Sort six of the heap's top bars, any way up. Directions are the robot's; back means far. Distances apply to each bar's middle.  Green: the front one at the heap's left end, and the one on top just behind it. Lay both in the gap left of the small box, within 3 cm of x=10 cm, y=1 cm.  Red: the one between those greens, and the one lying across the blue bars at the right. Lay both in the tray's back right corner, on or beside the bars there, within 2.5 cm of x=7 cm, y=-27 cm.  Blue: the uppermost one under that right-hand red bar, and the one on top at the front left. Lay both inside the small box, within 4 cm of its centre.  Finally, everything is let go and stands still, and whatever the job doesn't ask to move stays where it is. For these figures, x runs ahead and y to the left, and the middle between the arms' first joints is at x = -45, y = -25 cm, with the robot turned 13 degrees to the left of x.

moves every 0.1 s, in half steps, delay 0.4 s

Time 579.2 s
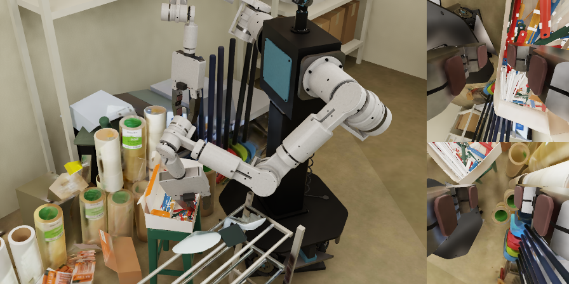C535 R472779697491599490429500570071e468655786 L490827609521589541402520507047e545749552

hold
hold
L500500500500500500506
hold
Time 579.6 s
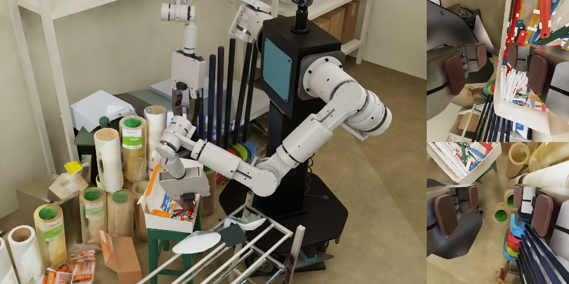C535 R472779697491599490429500570070e468655786 L490827609521589541402520507048e545749552

hold
hold
L500500500500500500508
hold
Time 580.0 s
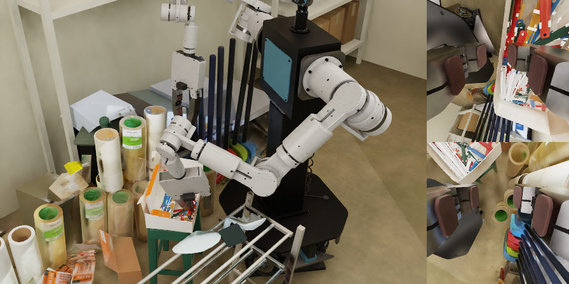C535 R472779697491599490429500570070e468655786 L490827609521589541402520507046e545749552

hold
hold
L500500500500500500507
hold
